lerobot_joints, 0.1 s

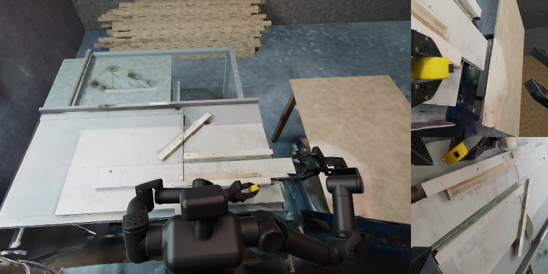R joints 41 -60 -56 -102 -32 18 85, 354 -462 186, 36 68 -64, 88 -47 -1, 108. L joints -50 15 -90 -114 55 28 26, 273 -290 82, 28 -89 -37, -95 -30 0, 32. Camera -137 3 1248, 55 -4 -84, -6 -100 0
{"right_j1.pos": 41.0, "right_j2.pos": -60.5, "right_j3.pos": -55.7, "right_j4.pos": -101.6, "right_j5.pos": -31.7, "right_j6.pos": 17.8, "right_j7.pos": 84.6, "right_grip.pos": 100, "left_j1.pos": -50.0, "left_j2.pos": 15.1, "left_j3.pos": -89.9, "left_j4.pos": -114.4, "left_j5.pos": 55.2, "left_j6.pos": 27.7, "left_j7.pos": 26.4, "left_grip.pos": 30}

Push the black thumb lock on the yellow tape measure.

{"right_j1.pos": 41.0, "right_j2.pos": -60.5, "right_j3.pos": -55.7, "right_j4.pos": -101.6, "right_j5.pos": -31.7, "right_j6.pos": 17.8, "right_j7.pos": 84.6, "right_grip.pos": 100, "left_j1.pos": -48.7, "left_j2.pos": 15.9, "left_j3.pos": -91.1, "left_j4.pos": -114.6, "left_j5.pos": 53.9, "left_j6.pos": 26.7, "left_j7.pos": 26.8, "left_grip.pos": 0}
